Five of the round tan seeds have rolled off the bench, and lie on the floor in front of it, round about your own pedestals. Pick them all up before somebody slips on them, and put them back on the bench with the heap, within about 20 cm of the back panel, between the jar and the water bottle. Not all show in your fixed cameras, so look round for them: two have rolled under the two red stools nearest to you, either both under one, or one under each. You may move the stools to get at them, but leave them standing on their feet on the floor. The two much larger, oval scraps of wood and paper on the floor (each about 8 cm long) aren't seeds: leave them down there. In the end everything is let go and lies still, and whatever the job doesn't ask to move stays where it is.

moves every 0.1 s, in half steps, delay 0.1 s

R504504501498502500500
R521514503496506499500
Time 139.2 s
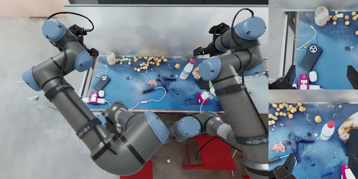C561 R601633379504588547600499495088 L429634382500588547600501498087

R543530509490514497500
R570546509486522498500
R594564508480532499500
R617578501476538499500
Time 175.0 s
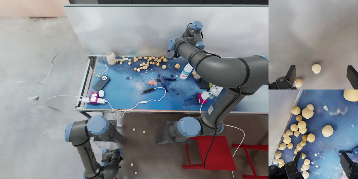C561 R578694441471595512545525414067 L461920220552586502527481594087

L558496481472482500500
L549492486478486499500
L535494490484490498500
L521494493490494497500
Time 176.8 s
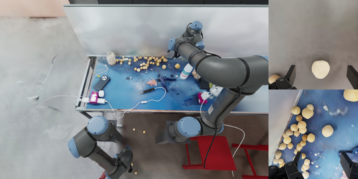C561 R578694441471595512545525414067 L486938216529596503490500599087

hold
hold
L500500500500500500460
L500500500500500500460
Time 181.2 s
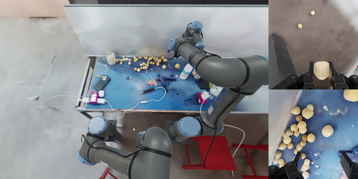C561 R578694441471595512545525414067 L525787270497586550442458570026

L484392550498484486490
L484392550498484486490
L488432532499490490490
L494472515
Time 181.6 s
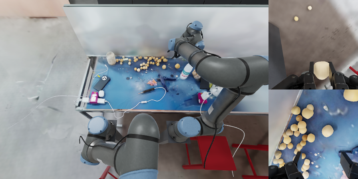C561 R578694441471595512545525414067 L522769278500587549433464564026

hold
hold
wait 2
L507494507500496498490
L528474529499490492490
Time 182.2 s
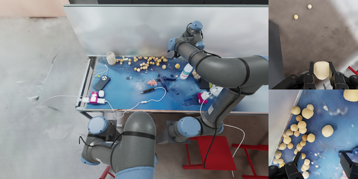C561 R578694441471595512545525414067 L523768279500587549432464564026

L558444561498478482490
L583412598499468472490
L594382635501460464490
L586356673505452459490
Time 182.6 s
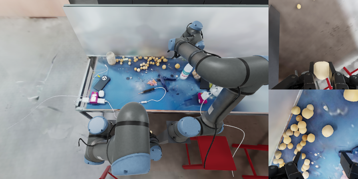C561 R578694441471595512545525414067 L537752298506587550415478548026

L568330705510448454490
L536312725514444454490
L499302732518444453490
L462300727521444457490
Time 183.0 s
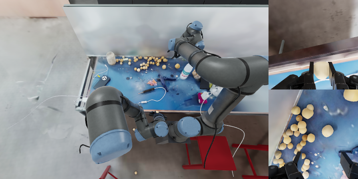C561 R578694441471595512545525414067 L542719338510579560401502515026

L431308706523448461490
L413322676524454467490
L408348636523460473490
L422382599520470481490
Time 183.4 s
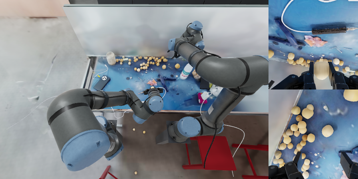C561 R578694441471595512545525414067 L529691366507569572402520491026

L447426557513480488490
L475466525505492495490
L495488505
hold
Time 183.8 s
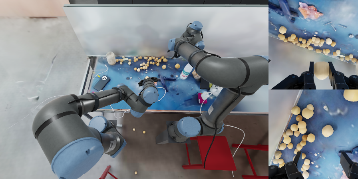C561 R578694441471595512545525414067 L522683373504565576405525484026

hold
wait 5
L500508518496498500490
L502528564488492503490
L494562630475482509490
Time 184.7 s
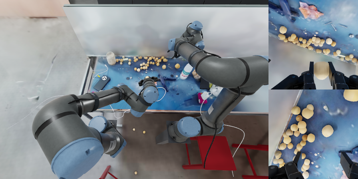C561 R578694441471595512545525414067 L522683377503566575405525482026

L477600688461472511490
L446632725451466510490
L411658737446462505490
L379670723448462501490
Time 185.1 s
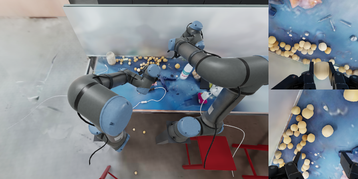C561 R578694441471595512545525414067 L515704414486584553410511459026

L364666688453464496490
L374642639461470493490
L412594584475480493490
L458546535488490498490
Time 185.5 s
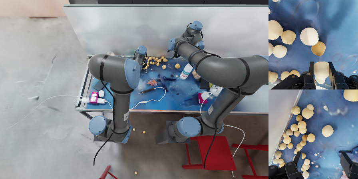C561 R578694441471595512545525414067 L493730442481595526420501440026

L489514507
L498504500
hold
hold
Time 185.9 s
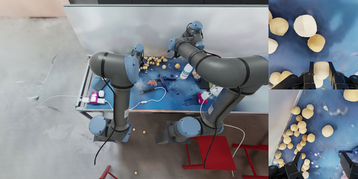C561 R578694441471595512545525414067 L492731443480595525421500439026

hold
hold
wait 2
L500500500500500500539
L500498500500500500539
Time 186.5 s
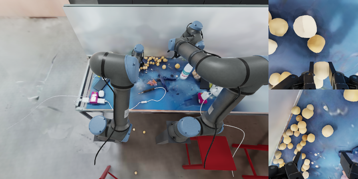C561 R578694441471595512545525414067 L492731443480595525420500439031

L500498500500500500539
L500498500500500500529
L519472473507504507517
L540446447514508514505
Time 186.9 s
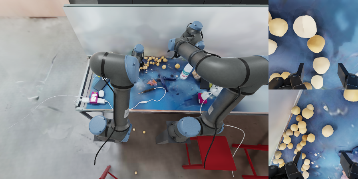C561 R578694441471595512545525414067 L492731442480595525420499440065

L553424423521512520500
L551424421522512517500
L544424418522512517500
L542424418522510515500
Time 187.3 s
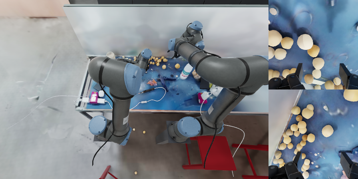C561 R578694441471595512545525414067 L501718428472587539416497446065

L536424417524510515500
L532426415524508513500
L527426412526510513500
L523426410526508513500
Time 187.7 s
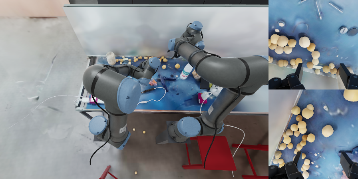C561 R578694441471595512545525414067 L507704413467578553413497450065

L517426409526510511500
L513428410525508509500
L507454443517506504500
L505480473508502503500
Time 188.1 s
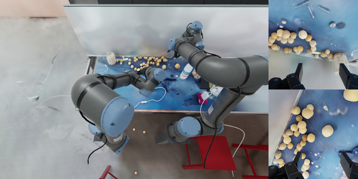C561 R578694441471595512545525414067 L509692398466567566411499455065

hold
hold
hold
hold
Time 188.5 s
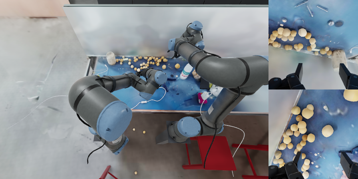C561 R578694441471595512545525414067 L509692398465566566411499454065

L509506491498502500500
L532522466496510502500
L563548428493522507500
L588574382487532512500
L599592344484542516500
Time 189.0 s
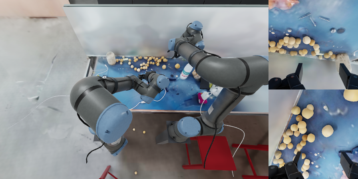C561 R578694441471595512545525414067 L519699387470568567407494465065

L597604310484548520500
L586612284485556524500
L561612267487558528500
L531610262488560530500
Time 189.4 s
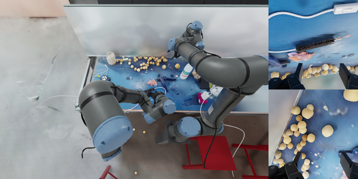C561 R578694441471595512545525414067 L535718350483571568402479498065

L501602268490560530500
L473592286494558529500
L454580308497554527500
L442568342499548524500
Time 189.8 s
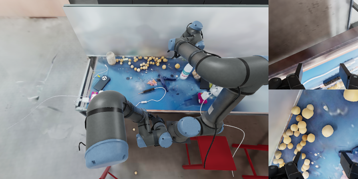C561 R578694441471595512545525414067 L532735310495572569414462533065

L442552376501540522500
L451538413502530516500
L465522448501520510500
L483510478500508504500
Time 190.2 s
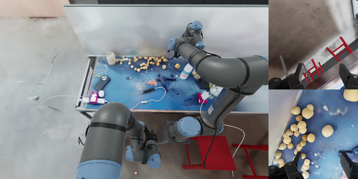C561 R578694441471595512545525414067 L523743292502572570427453550065

L495502495
hold
hold
hold
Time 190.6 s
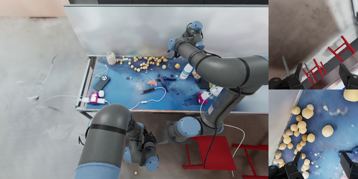C561 R578694441471595512545525414067 L523744291502572570428453551065

L504504498
L517514488498502500500
L537530473494504503500
L557550457490506503500
L571570441489506505500
L581592425487508506500
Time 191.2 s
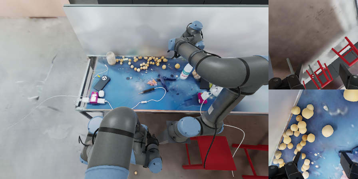C561 R578694441471595512545525414067 L532751285503575566430454555065

L590612410485508506500
L592634396481510508500
L588656384479512509500
L579676373479512511500
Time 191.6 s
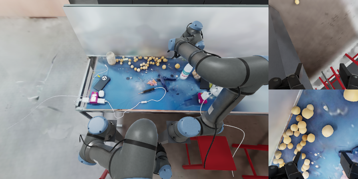C561 R578694441471595512545525414067 L548774267502582557436458564065

L564696365479512511500
L547712359477512513500
L525728358477514513500
L504736358477514513500
